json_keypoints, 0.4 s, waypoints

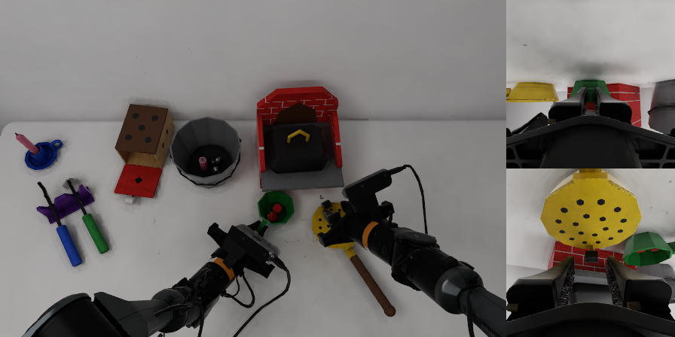R 388 -163 82, 58 28 -77, -43 90 0, 34. L 367 -13 32, 70 -53 -48, 60 80 0, 11. Camera 143 -3 776, 44 0 -90, 0 -100 0
{"right": {"points": [318.4, -197.3, 173.7, 399.5, -187.5, 81.8, 376.2, -139.2, 82.0]}, "left": {"points": [283.0, 50.2, 89.5, 376.6, -0.5, 31.9, 358.1, -25.2, 31.8]}}

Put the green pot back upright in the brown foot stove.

{"right": {"points": [318.6, -197.0, 173.7, 399.6, -187.4, 81.7, 376.3, -138.9, 82.0]}, "left": {"points": [249.3, 49.4, 109.7, 340.0, -6.1, 53.2, 328.1, -22.1, 53.3]}}
